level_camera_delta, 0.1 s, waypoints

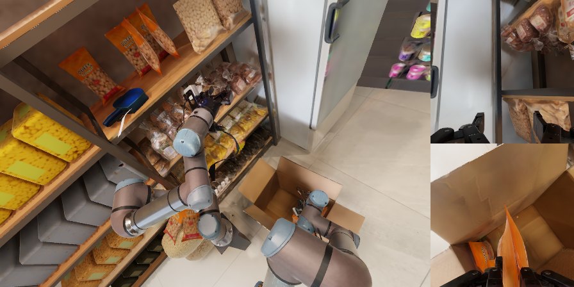R 117 1224 241, -20 98 -2, -25 -3 97, 17. L -135 434 571, 30 18 94, -95 0 30, 64. Camera 1805, -28 78 56, 94 34 0

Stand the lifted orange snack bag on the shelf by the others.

R518383524500501499499 L580580466500521500500
